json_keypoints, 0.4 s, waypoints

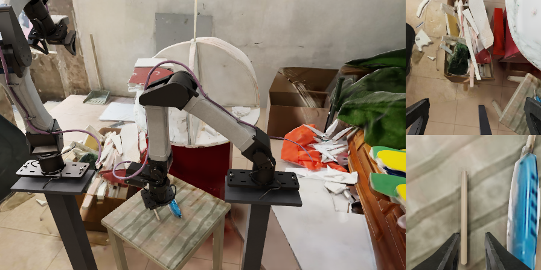R 80 29 416, 35 16 -92, 50 -87 3, 23. L 281 363 900, 48 3 -87, 2 -100 -2, 90. Camera -647 -187 1158, 85 6 -52, 7 -100 0
{"right": {"points": [38.2, 9.4, 526.6, 69.2, 47.8, 415.1, 90.5, 10.6, 416.4]}, "left": {"points": [223.2, 359.7, 1005.3, 282.4, 308.3, 899.3, 280.1, 417.8, 901.4]}}

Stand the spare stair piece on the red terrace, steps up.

{"right": {"points": [60.7, -44.6, 602.6, 102.4, -2.0, 495.4, 120.2, -49.4, 495.4]}, "left": {"points": [223.2, 359.7, 1005.4, 282.4, 308.3, 899.4, 280.0, 417.8, 901.5]}}
